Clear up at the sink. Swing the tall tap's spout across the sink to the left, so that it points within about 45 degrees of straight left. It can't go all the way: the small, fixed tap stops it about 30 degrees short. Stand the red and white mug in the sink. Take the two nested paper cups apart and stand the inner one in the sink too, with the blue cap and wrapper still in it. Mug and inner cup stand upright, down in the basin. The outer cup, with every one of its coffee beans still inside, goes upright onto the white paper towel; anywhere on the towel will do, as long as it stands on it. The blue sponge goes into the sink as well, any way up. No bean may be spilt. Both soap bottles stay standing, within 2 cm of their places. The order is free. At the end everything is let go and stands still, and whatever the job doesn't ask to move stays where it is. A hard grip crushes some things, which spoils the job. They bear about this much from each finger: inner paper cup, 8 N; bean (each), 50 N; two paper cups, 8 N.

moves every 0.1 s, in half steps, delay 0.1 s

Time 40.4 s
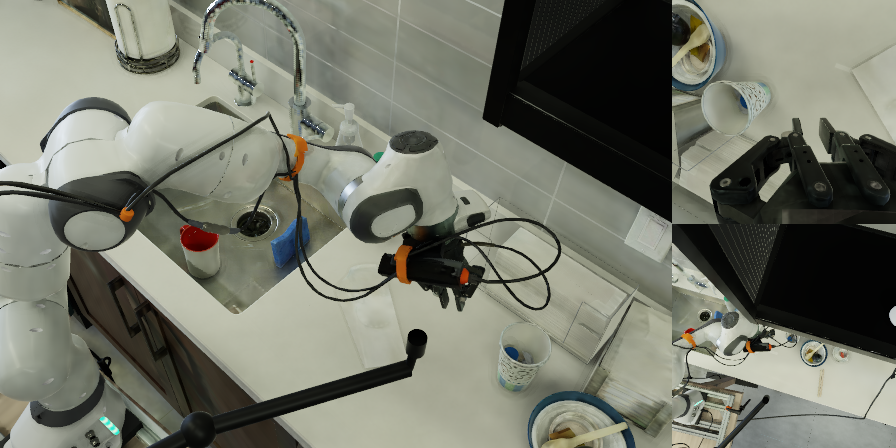C550 R555763422528594483416533544022e424666409

R628530465501520497500
R595546483502516499500
R560546498501510502500
R537538506501508502500
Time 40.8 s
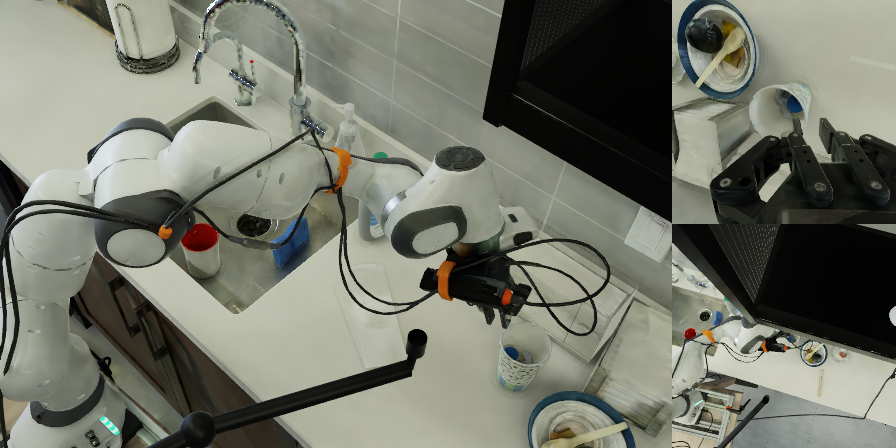C550 R568764416530594482420535549022e434673409

R526526507499508503500
R522518507501508502500
R519516506499506503500
R516518505499506503500
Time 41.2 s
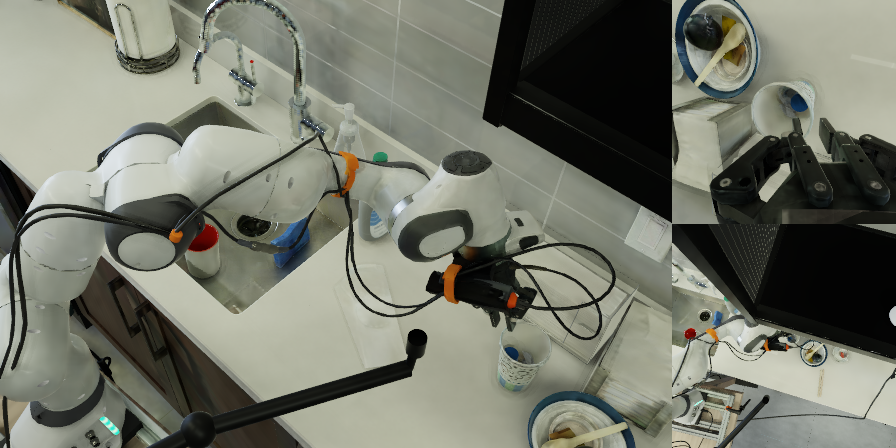C550 R570765416530594482421535550022e436676410

R514518506
R513512507
R510504506
R505496502
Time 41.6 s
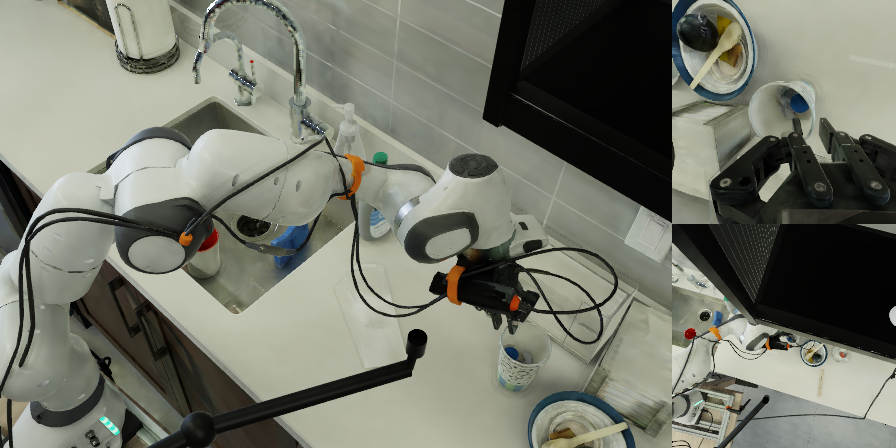C550 R572769417528594481422534552022e439678410

R502492499
R496492497
R496496497
R494500496
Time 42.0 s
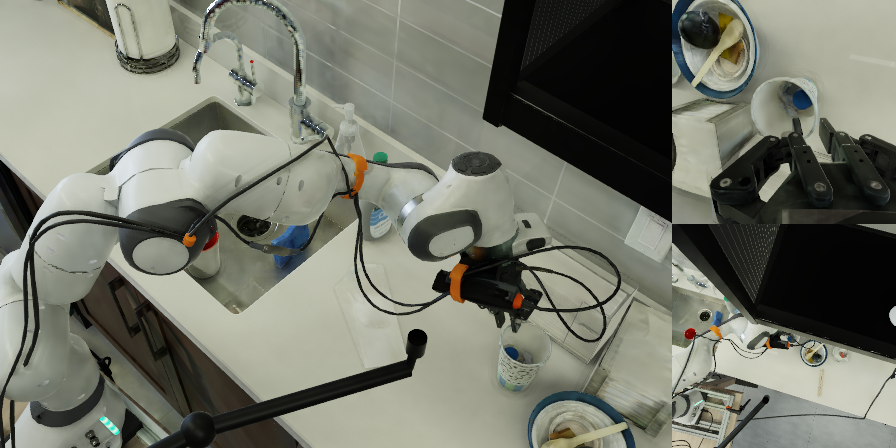C550 R573768417528594481422534552022e439679411

R494500496
R494500496
R494500496
R494500496
R495500498
R495518498
R495538498
R496550497
R502556499
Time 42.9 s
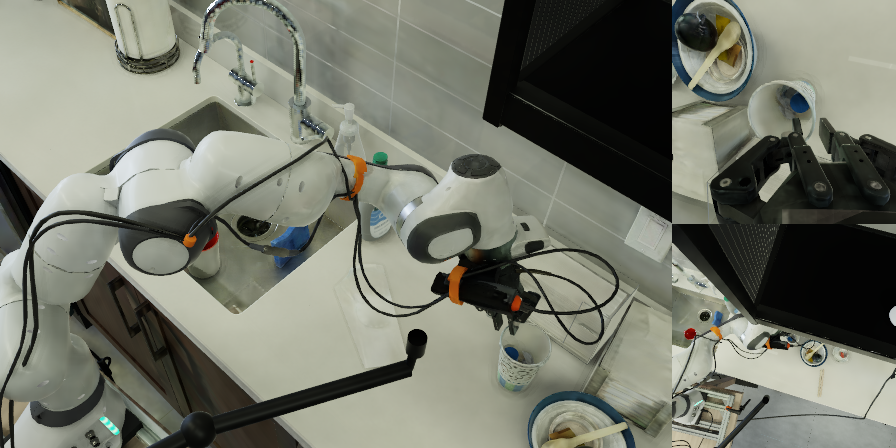C550 R572770417527594480421533552022e440679410

R510544502
R514528502
R515514503502500495500
R515506503502500495500
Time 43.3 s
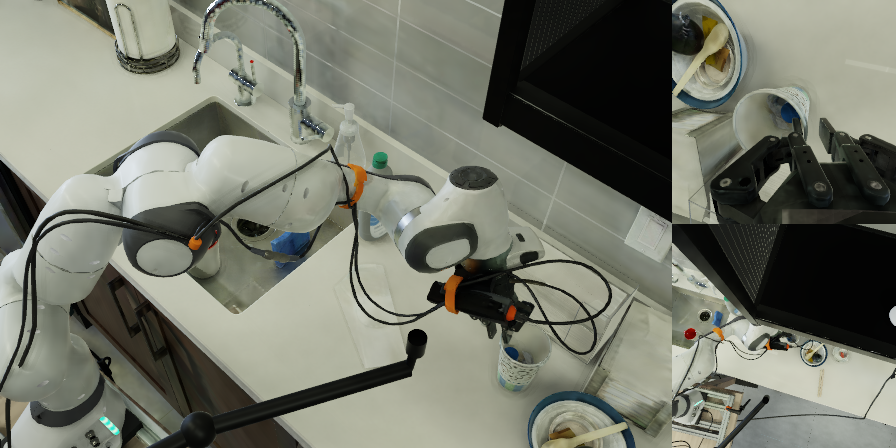C550 R570776416525595480421532552022e440680411

R515504503502500495500
R515504503502500495500
R514504502502500495484
R512506501502500495484
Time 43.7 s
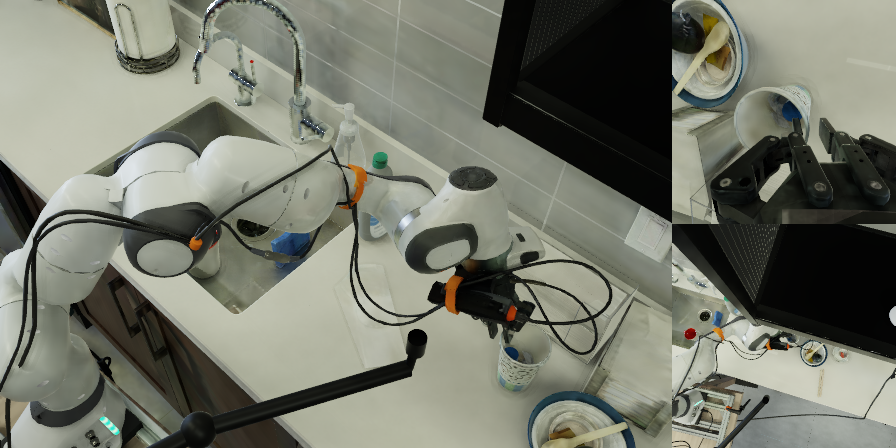C550 R571776417527594480421533552021e441680411

R507506501501500497487
R503504501
hold
hold
